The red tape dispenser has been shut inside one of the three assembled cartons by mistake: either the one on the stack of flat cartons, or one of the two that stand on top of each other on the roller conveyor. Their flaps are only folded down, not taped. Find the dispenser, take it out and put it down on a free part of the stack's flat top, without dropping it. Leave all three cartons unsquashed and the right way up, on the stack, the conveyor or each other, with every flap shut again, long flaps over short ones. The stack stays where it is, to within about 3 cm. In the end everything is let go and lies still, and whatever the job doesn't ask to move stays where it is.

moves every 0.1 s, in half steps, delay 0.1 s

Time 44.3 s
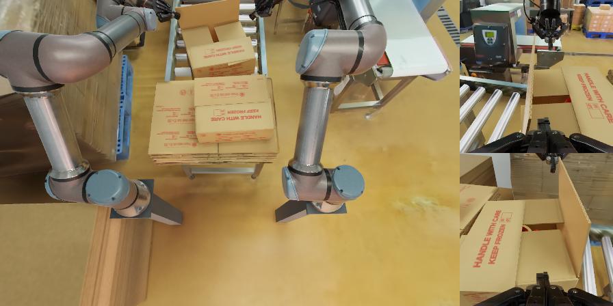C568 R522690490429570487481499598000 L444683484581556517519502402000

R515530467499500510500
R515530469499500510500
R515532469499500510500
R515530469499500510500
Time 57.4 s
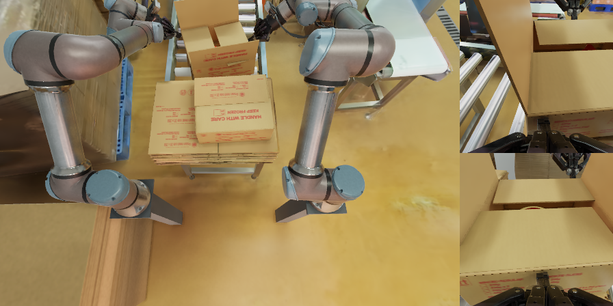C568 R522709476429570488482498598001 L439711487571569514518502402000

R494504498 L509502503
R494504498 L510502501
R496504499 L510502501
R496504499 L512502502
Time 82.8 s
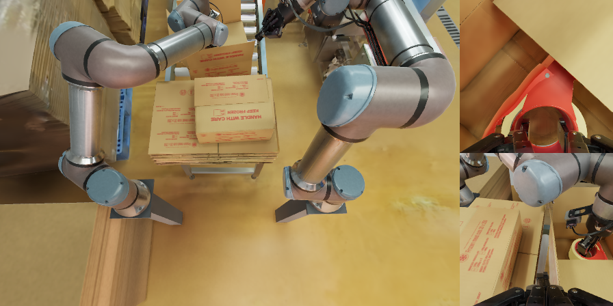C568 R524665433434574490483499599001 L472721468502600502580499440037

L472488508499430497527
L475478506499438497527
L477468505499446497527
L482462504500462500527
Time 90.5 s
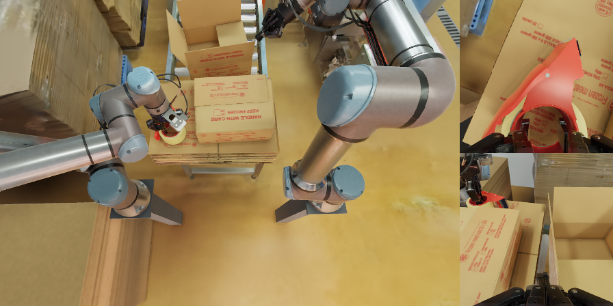C568 R524665433434574490483499599001 L441708358501600503592497539037

L500498500500500500527
L500498500500500500527
L500500500500500500527
L500502500500500500527
L499504502500500500527
L499506502500500500527
L499506502500500500527
L500506500500500500527
L500508500500500500527
L500508500500500500527
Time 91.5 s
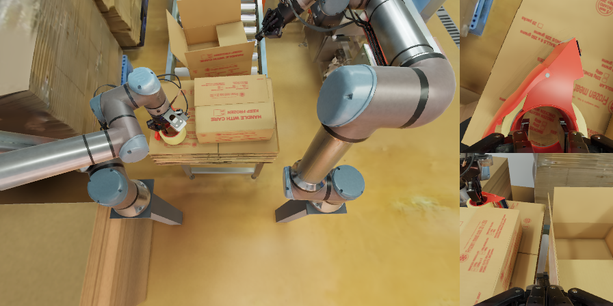C568 R524665433434574490483499599001 L441708358501600503592497538037

L500508500500500500527
L500508500500500500527
L500508500500500500527
L500506500500500500527
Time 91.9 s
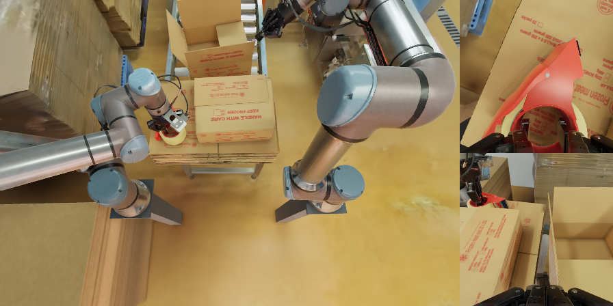C568 R524665433434574490483499599001 L441709358501600503592497538037

L500508500500500500527
L500508500500500500527
L500508500500500500527
L500508500500500500527
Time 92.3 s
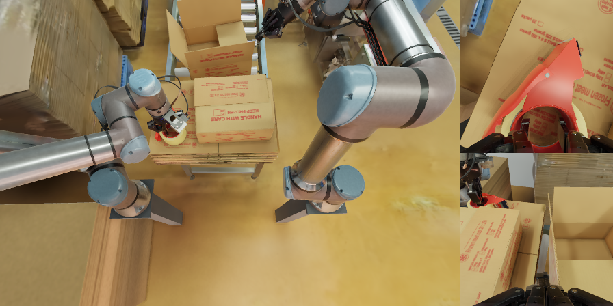C568 R524665433434574490483499599001 L441710358501600503592497538037

L500508500500500500527
L500506500500500500527
L500500500500500500527
L500500500500500500527
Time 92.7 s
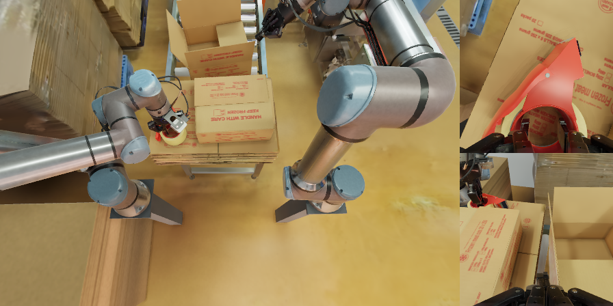C568 R524665433434574490483499599001 L441710358502600503592497538037

L501498498500500500527
L499496497500500500527
L499494497500500500527
L499494497500500500527
L501496498500500500527
L503496499500500500464
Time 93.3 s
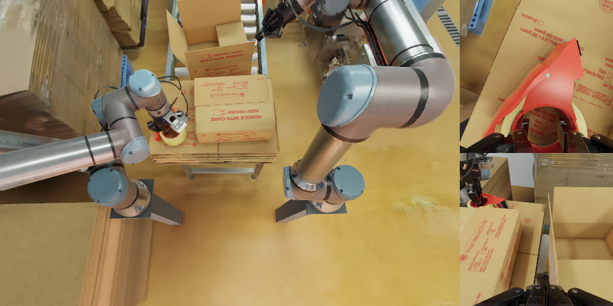C568 R524665433434574490483499599001 L441710358501600503592497538037

L503498499500500500464
L502498501500500500464
hold
hold
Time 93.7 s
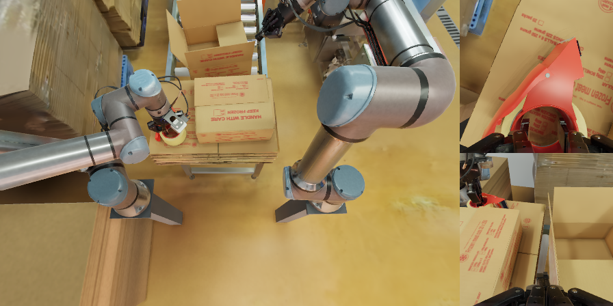C568 R524665433434574490483499599001 L441710358501600503592498538037

hold
L500502500500500500478
L498502499500500500494
hold
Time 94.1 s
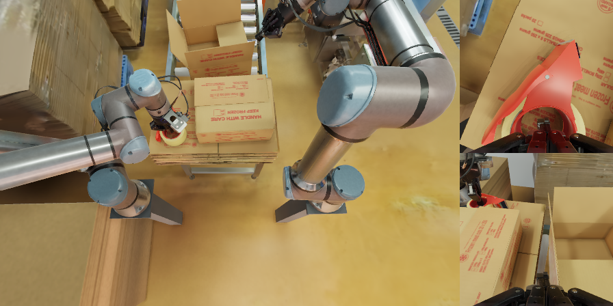C568 R524665433434574490483499599001 L442710358501600503592497538000

L500500500
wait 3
L501452498
L499404496
L499374496
L499360496
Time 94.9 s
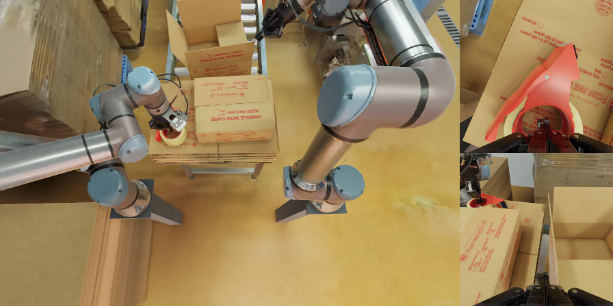C568 R524665433434574490483499599001 L441705358501600503592498538000

L497360495
L497364495
L499398496
L499430496
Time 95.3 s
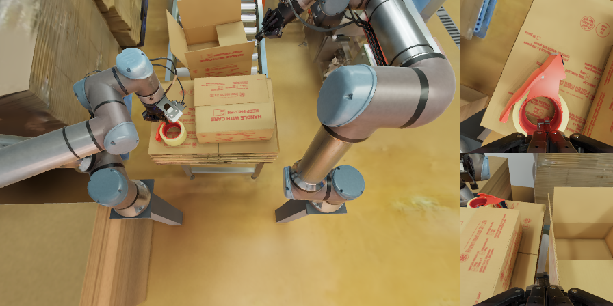C568 R524665433434574490483499599001 L441689358501600503592498538000

L501458498
L501478498
L501488498
L500494500
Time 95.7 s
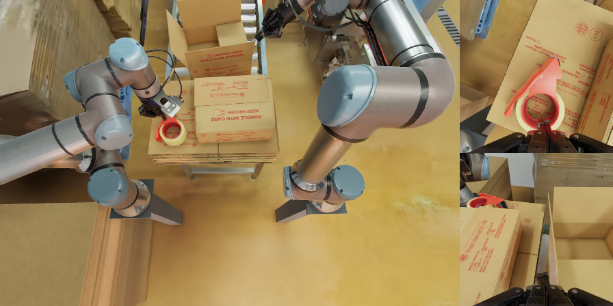C568 R524665433434574490483499599001 L441683357501600503592498538000

hold
hold
hold
hold
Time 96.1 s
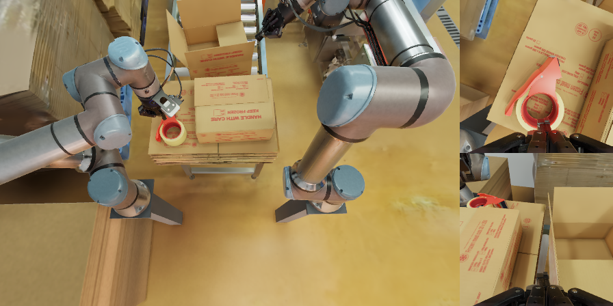C568 R524665433434574490483499599001 L441682357502600503592497538000

hold
L502500501
L503500503500502500500
L504498506498506499500
L508494509498510499500
L512490515497514497500
L517488518495518496500
L520486523496524494500
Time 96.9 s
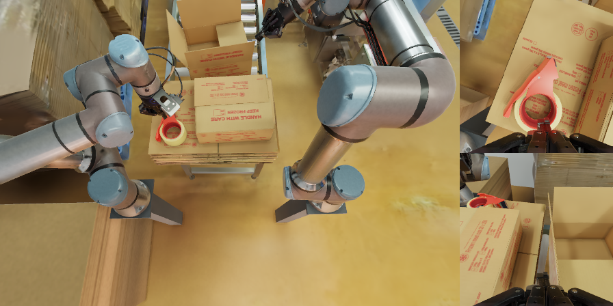C568 R524665433434574490483499599001 L442681358502600503594497535000

L523484531494528494500
L526482536494532492500
L528480543494536492500
L530478550495538490500
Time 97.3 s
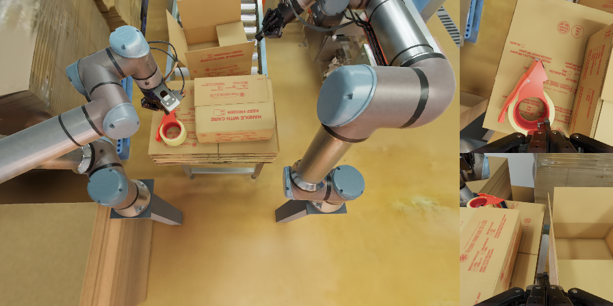C568 R524665433434574490483499599001 L445680362505600500597495525000

L530478556496542488500
L531476565496544486500
L530478573497548484500
L530478582498550480500
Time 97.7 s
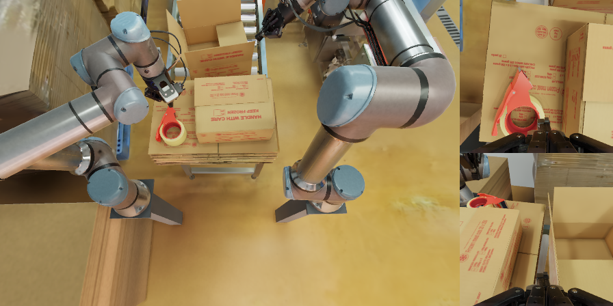C568 R524665433434574490483499599001 L448677368509600497599491508000

L527478589501552479500
L524480599503554478500
L520482606506556477500
L515484613508556477500
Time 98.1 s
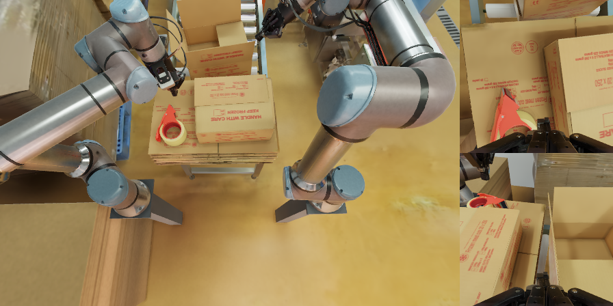C568 R524665433434574490483499599001 L452674378516598494598483486000

L511486620510556476500
L504488626513558475500
L499490630517558474500
L491492634519558475500
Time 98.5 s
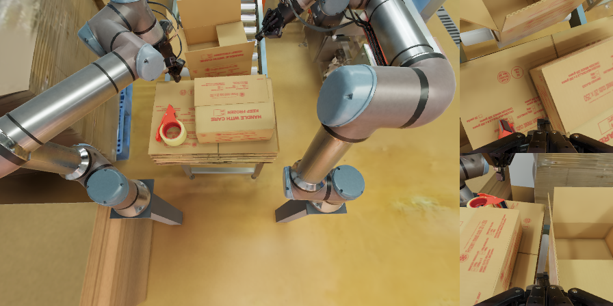C568 R524665433434574490483499599001 L453672392524597493589475463000

L484494638523556474500
L477496640525556475500
L470500642527554475500
L461502641529554476500
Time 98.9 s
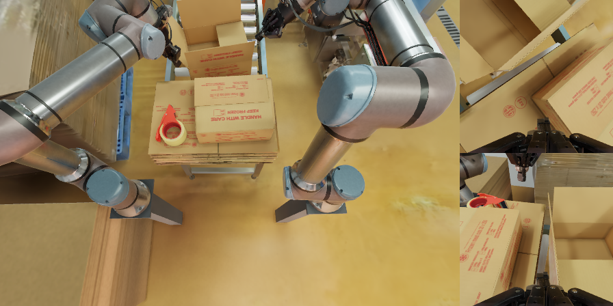C568 R524665433434574490483499599001 L452672409533594495575470441000

L453504640530552478500
L448506639532550479500
L441508634534548480500
L436510628534546482500
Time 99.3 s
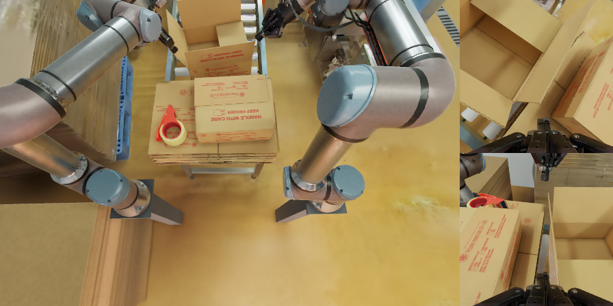C568 R524665433434574490483499599001 L447672425541591498557473423000

L434512621535542482500
L432514614535540484500
L430514608534538486500
L431514599532534487500
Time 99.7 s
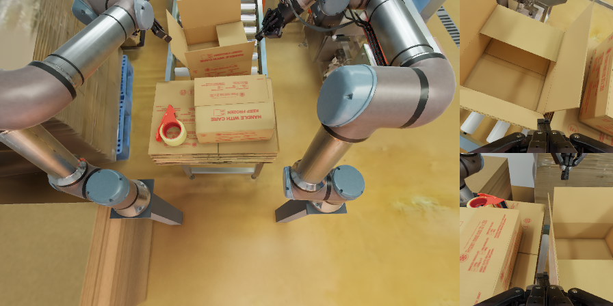C568 R524665433434574490483499599001 L439673440548588503540481410000

L432514589531532489500
L436514580528528491500
L441512571526524492500
L446512560523520495500
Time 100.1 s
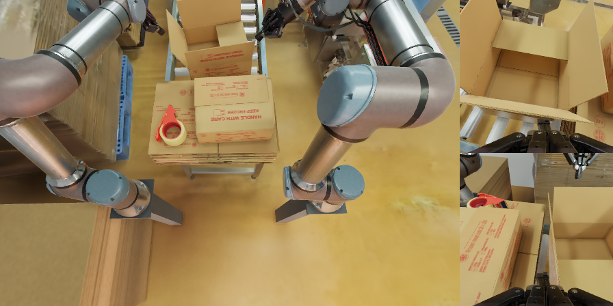C568 R524665433434574490483499599001 L431675451553585507526492404000

L454510550518518496500
L464508539516514497500
L474506527511510497500
L484504518507506498500
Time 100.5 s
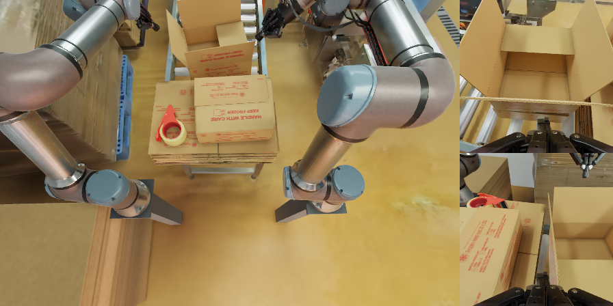C568 R524665433434574490483499599001 L425676458555583510519500402000

L491504509
L496502505
L499502504
hold
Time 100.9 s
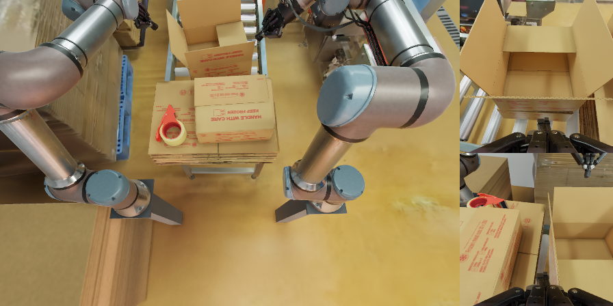C568 R524665433434574490483499599001 L423676459556582511517502401000

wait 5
L506510500
L515518501
L520528503
L527536503
L528540503
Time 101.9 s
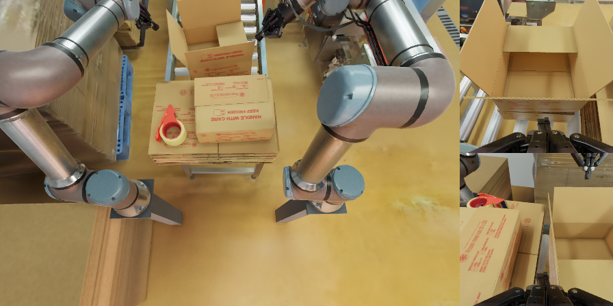C568 R524665433434574490483499599001 L425678460556582511517502401000

L530542504
L530544504
L530544504
L535538503
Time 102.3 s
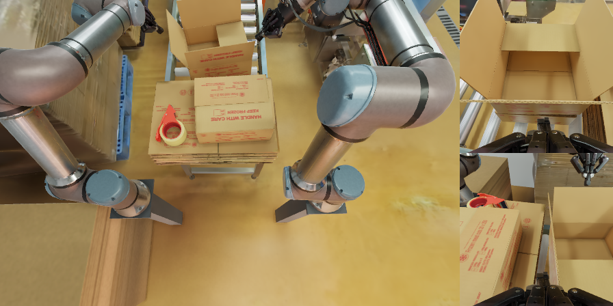C568 R524665433434574490483499599001 L428682461556582511517502401000

L539534504
L535526503
L539514504
L539502504
